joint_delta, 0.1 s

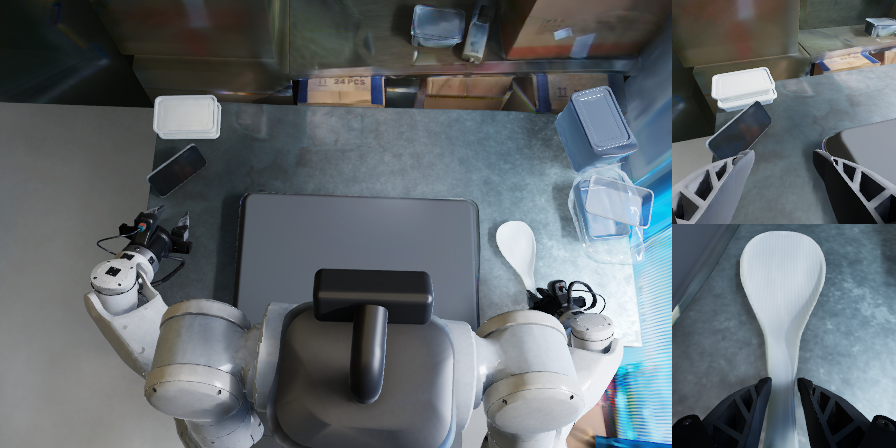R joints -116 -78 127 -77 -17 7 50, 214 -433 24, 56 15 -82, 26 -97 0, 24. L joints 111 -89 -134 -104 15 17 -60, 327 385 188, 79 -20 -58, -24 -97 0, 48. Camera -45 41 1361, 30 0 -96, 3 -100 1

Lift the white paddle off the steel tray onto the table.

R510505496520498488495476 L500500500500500500500501
